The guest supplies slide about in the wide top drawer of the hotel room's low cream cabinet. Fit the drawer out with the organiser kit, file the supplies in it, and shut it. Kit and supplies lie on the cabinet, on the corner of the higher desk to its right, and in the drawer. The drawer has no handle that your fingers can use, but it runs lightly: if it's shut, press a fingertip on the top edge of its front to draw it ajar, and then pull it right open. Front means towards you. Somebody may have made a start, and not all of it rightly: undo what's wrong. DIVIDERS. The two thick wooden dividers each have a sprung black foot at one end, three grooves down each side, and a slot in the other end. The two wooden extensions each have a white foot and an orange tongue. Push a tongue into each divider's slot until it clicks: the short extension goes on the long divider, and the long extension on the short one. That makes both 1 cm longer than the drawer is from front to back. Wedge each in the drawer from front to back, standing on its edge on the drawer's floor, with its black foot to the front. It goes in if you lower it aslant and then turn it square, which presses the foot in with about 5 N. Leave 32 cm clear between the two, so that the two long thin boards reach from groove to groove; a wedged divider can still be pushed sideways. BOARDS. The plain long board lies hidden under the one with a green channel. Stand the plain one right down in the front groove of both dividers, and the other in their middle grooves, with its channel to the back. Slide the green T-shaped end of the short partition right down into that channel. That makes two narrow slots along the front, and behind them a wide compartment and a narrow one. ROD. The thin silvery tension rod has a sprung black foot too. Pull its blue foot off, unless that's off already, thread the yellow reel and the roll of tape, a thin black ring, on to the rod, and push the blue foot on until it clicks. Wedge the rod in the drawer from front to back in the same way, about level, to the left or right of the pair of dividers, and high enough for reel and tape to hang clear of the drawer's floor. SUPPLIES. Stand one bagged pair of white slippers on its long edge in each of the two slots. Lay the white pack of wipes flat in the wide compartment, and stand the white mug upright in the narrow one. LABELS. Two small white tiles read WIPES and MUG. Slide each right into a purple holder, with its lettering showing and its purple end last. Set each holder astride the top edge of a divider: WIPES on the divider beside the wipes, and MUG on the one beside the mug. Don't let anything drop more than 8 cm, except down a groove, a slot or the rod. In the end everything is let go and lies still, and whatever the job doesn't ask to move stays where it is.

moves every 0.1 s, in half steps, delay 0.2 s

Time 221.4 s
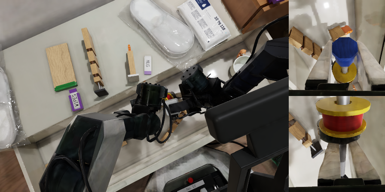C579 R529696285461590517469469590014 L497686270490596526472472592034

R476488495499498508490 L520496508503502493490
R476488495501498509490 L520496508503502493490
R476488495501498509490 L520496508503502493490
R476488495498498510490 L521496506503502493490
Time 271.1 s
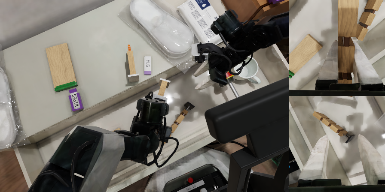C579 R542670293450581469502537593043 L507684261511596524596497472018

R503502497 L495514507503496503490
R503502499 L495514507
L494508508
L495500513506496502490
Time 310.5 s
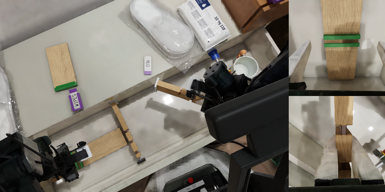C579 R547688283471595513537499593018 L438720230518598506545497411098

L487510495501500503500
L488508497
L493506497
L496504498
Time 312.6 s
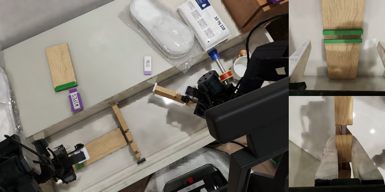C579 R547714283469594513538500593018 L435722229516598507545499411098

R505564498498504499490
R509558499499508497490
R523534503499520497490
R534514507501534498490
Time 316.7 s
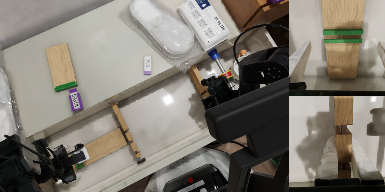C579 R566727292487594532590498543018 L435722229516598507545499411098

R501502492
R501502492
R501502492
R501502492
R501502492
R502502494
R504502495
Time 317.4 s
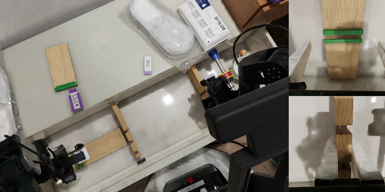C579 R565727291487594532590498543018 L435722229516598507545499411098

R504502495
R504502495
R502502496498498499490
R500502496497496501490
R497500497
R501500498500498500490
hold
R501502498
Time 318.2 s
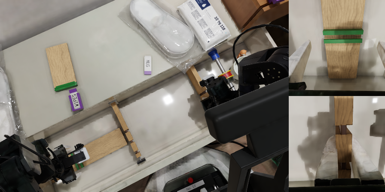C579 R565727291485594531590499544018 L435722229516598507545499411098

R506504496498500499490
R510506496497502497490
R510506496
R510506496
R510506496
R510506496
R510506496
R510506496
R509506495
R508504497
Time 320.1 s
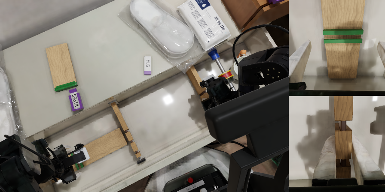C579 R566728289487595529589498545030 L435722229516598507545499411098

R491490518507502505500
R491492518505502504500
R491492516505502504500
R493454512505502504500
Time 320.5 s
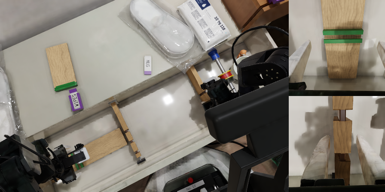C579 R567729288488595528589498545039 L435722229516598507545499411098

R495416507505502504500
R499398519508498506500
R502402531510496508500
R523408548510492506500
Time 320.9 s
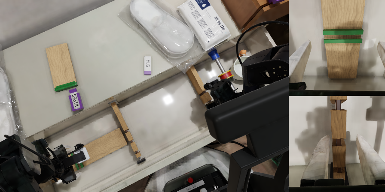C579 R568719286488595527589499545039 L435722229516598507545499411098

R534408566510486508500
R541406575511488509500
R541406575512488507500
R541406573512488507500
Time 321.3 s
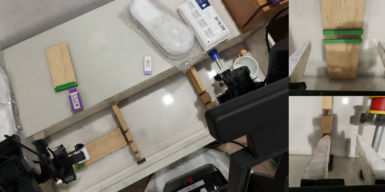C579 R574705292483595527585500553039 L435722229516598507545499411098

R541404573512488507500
R543404574514488508500
R542404576514488508500
R523434559513494505500
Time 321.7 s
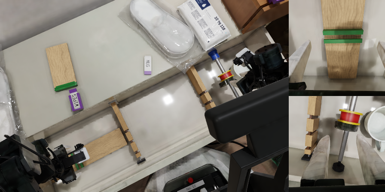C579 R583689302477594527578502563039 L435722229516598507545499411098

R506464539512500503500
R495486517507500503500
R494488515507500503500
R494488515507500503500
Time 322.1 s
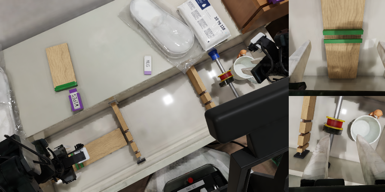C579 R588680309474592529575501566039 L435722229516598507545499411098

R496488516507500503500
R496488516506500502500
R494488515506500502500
R494488515507500503500
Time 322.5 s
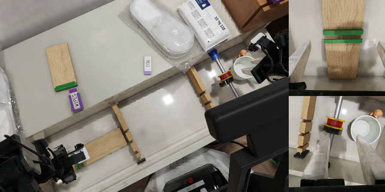C579 R588680309474592529575501566039 L435722229516598507545499411098

R494488519509500504500
R495488517507500503500
R496488516506500502500
R496488516506500502500
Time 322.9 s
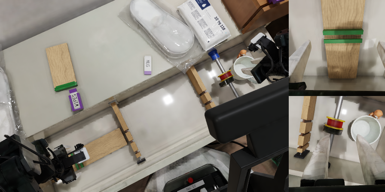C579 R587680309473592529575501566039 L435722229516598507545499411098

R495488517507500503500
R494486519509500504500
R495488517507500503500
R495488517508500501500
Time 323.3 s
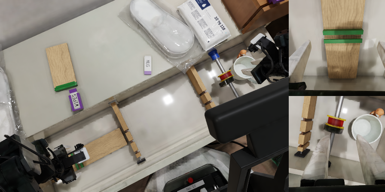C579 R588680308473592528575502566039 L435722229516598507545499411098

R495488517508500501500
R496488516507500503500
R496488516507500503500
R496488516507500503500
R495488517507500503500
R496488516506500502500
R496488516506500500500
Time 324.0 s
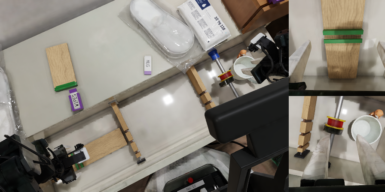C579 R587680309473592528575501566039 L435722229516598507545499411098

R495488517508500501500
R494486519509500504500
R494486519507500503500
R495488517507500503500
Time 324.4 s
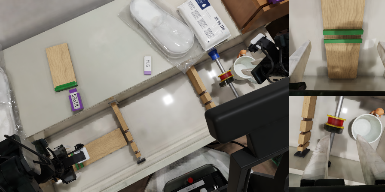C579 R588680309473592528575501566039 L435722229516598507545499411098

R495488517507500503500
R495488517507500503500
R495488517508500501500
R495488517508500501500
R495488517507500503500 L496520498502498501500
R495488517507500503500 L493540497502496501500
R495488517507500503500 L496532494
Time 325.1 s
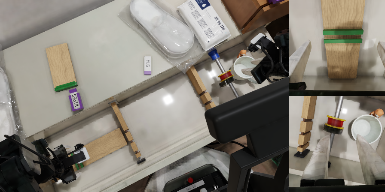C579 R588680309473592528575501566039 L435722229516598507545500411098

R495488517507500503500 L498528495
R495488517508500501500 L493528501502498501500
R495488517508500501500 L493530501
R495488517507500503500 L499520497
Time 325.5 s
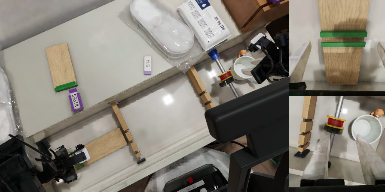C579 R588680309473592528575502566039 L434728228516598508546500411098

R495488517507500503500 L500516500
R495488517507500503500 L499516502
R495488517507500503500 L501518503
R495488517507500503500 L502516501
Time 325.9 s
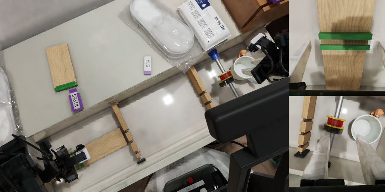C579 R588680309473592528575501566039 L433732228515598508547500412098

R495488517508500501500 L503516503
R495488517508500501500 L503516503
R495490513506500502500 L504512502
R497490514 L504506502
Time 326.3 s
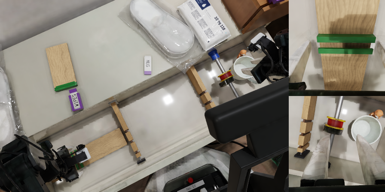C579 R587680309473592529575501566039 L433736228516598509547500412098

R497490514506500502500
R495490513 L501502503500498500460
R495490511 L501502503500498500460
R497490512 L501500503500500500460
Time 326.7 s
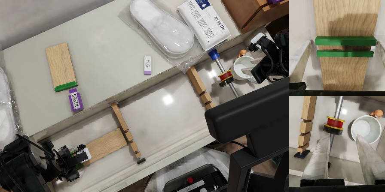C579 R587680309473592529575501566039 L434737228516598509548500412084

R497492512 L501500503500500500460
R495492511 L501500503500500500460
R495490511 L502500501500500500460
R497490512
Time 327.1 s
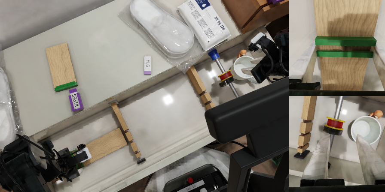C579 R587680309473592529575501566039 L434737228516598509548500412076

R497492512
R495492511
R495492511
R497490512
R497490512
R495490511
R495492511
R497492512
R497490512
R495490511
R495490511
R497492512
R497492512
R495492511
R495490511
R497490512
R497490512
R495492511
R495492511
R497492512
R497490512
R495490511
R495490511
R495492511
R472468499490500504500 L500462500
R448442485474502511500 L500422500
R427418489473500517500 L509402510503506499490
R425418493474500515500 L517402516505510498490
R427424487472500515500 L546412519507518492490
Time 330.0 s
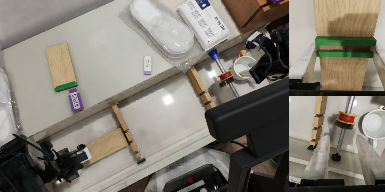C579 R580673304469594512575516564039 L435726230515598509545501411076

R428424486472500516500 L568416528509528489490
R431424485470500516500 L581416535510532487490
R430424486470500516500 L576416536511530489490
R428426486470502516500 L576414536513530488490
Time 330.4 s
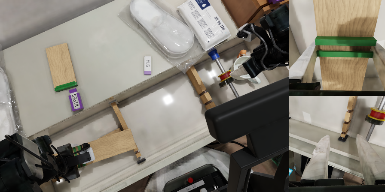C579 R568661298462592488573538557039 L446710235523597512529505404076

R430430482471502514500 L577414534513532488490
R430430480469500513500 L575414533513532488490
R430430480468500515500 L575414533513532488490
R431430483470500516500 L576414536516534487490
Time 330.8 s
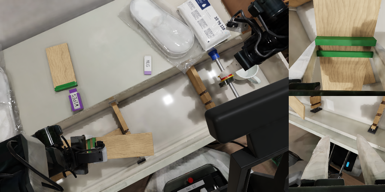C579 R555647292454582466570557543039 L461694242532594514507513401076

R432430481470500516500 L574414541518534488490
R441456480479500513500 L565426537515528489490
R451484482490500509500 L555438534513524490490
R457496478491500505500 L549446529511522489490
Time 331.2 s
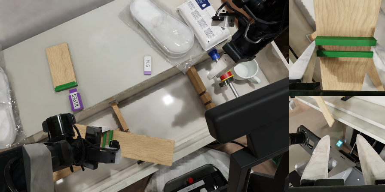C579 R542636287447568450565571528039 L476679249542589515486523404076

R471496490496500505500 L551448529513520490490
R487494501 L552448532513520490490
R495492507 L552448530512522492490
R495492507 L551452534512522492490
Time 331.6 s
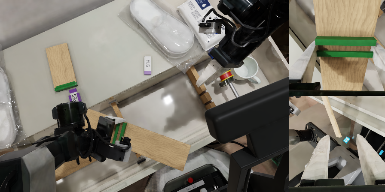C579 R538637283447565445564573525039 L485671254549586515475531408076

R495492507 L553454535513522490490
R497492507 L552456536513520490490
R497492507 L552462536513520490490
R496492509 L554466537513522490490
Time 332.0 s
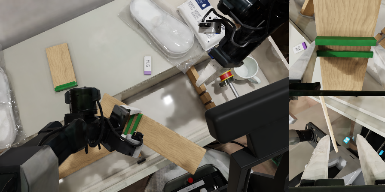C579 R538637283447565445564573525039 L496660261557581515462542418076

R494492508 L556468538510522491490
R495492507 L534480523505512493490
R497492507 L532482526507512494490
R497492507 L545478533509516493490
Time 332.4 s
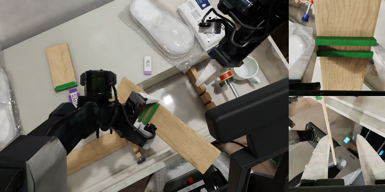C579 R538637283447565445564573525039 L506655268563577513454550427076

R497492507 L552474543510516491490
R495492507 L535484525507512494490
R495492507 L528490522504510495490
R497492507 L526492521504510495490
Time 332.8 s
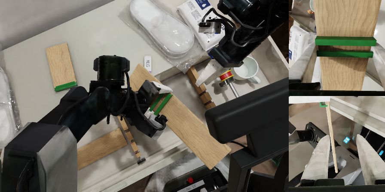C579 R538637283447565445564573525039 L514652274567573512450556434076

R497492507 L525490523505508493490
R497492507 L520492515502506494490
R497492507 L514492512503506497490
R497492507 L513492512502504496490
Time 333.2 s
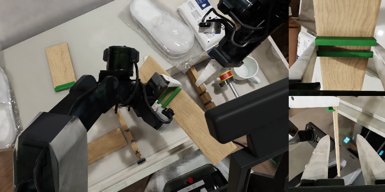C579 R538637283447565445564573525039 L519651278569571510448560439076

R495492507 L511494509502504496490
R495492507 L510494508
R498494506 L510494506502504496490
R498494506 L510494508
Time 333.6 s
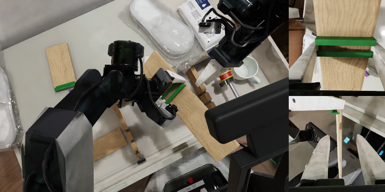C579 R538637283447565445564573525039 L522650281571570510446562443076

R498496506 L506496502
R498496506 L502496501
R496496505 L498496499
R496494505 L498496499
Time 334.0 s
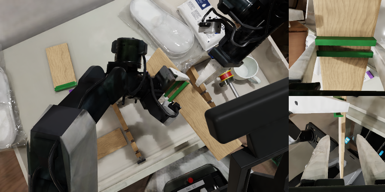C579 R538637284447565445564573525039 L524649282571569510446563444076

R498494506 L497496497
R498494506 L497496497
R498494506 L497496497
R498496504 L499498497
R498494506 L497498497
R496494505 L497496497
R498496504 L498496499
R498496504 L498496499
R498494504
R498496504
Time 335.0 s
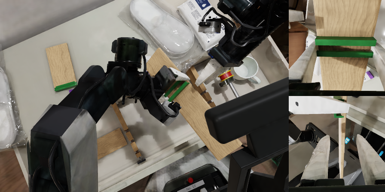C579 R537637284447565446564573525039 L524649282572569509446563444076

R498496506
R498496504
R498496504
R498496504
R498494504
R498494504
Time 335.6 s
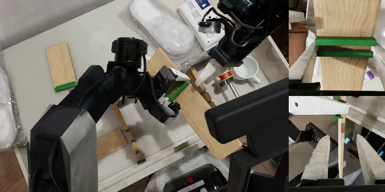C579 R537637284447565446564573525039 L524649282572569509447563444076

R498496504
R498496506
R498496504
R498496504
R498496504
R489508491498502504500
R482518480
R485522474497500503500
R492512484
R491510490
R487510488
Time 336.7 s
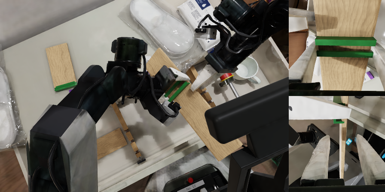C579 R535640281445563445562575523039 L524649282572569509447563444076

R487512488
R491512490
R490512492
R490510492
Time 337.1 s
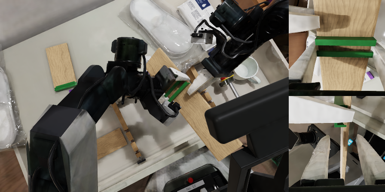C579 R533641279444562445562575523039 L524649282572569509447563444076

R490510492
R494508493
R497504497
hold
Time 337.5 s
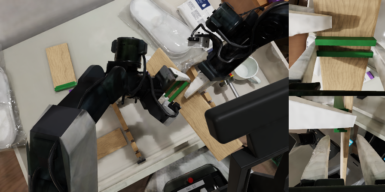C579 R531643277444562445562575523039 L524649282572569509447563444076

R497500501500502500461
R497500501500500500461
R498500499500500500476
R496498500499500502493
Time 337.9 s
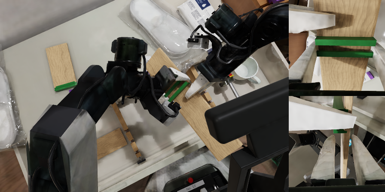C579 R531644277445563445563575522016 L524649282572569509447563444076

R497498501501500503493
R497498501501500503493
R497496501
R497496501
R497496501
R497496501
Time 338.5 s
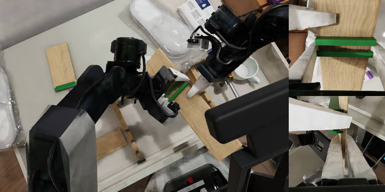C579 R531644277445563445563575522008 L523649282572569508446563443076

R497496501
R497498501
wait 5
L500500500500502500523
L500500500500502500523
L500500500500500500519
L500504496
L500504496
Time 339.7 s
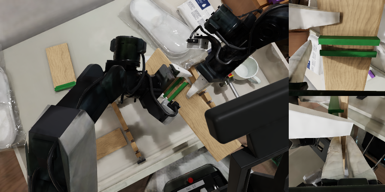C579 R531644277444562445562575522008 L523648282572569509447564444097

L500504494
L500502496
L477484493
L455464488
L455464493497498501500
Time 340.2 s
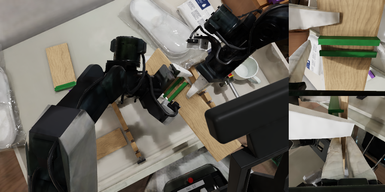C579 R531644277444562445562575522008 L523648282573568508447564444098

R499506497499514491493 L461480495491486501500
R497514497501526483493 L464500487483478499500
R497514490501528481493 L468520483478472500500
R497514492501530481493 L475528483476470501500
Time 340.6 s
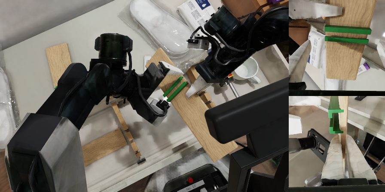C579 R531646277444566450569570516008 L515643281572568510452561437098

R497516492501530483493 L478530480476470501500
R497518492502530484493 L477532482477468499500
R497522492501528481493 L477530482477468499500
R496522490501528481493 L478530480476468501500
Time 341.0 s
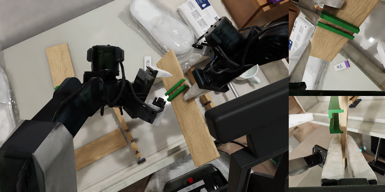C579 R531650276445574462580560501008 L512647279571569515467551421098

R495524491501530483493 L478532480476470501500
R496528490501528483493 L477532482476470501500
R495534491501528481493 L477534482476468501500
R495536491499530480493 L477532482476468501500
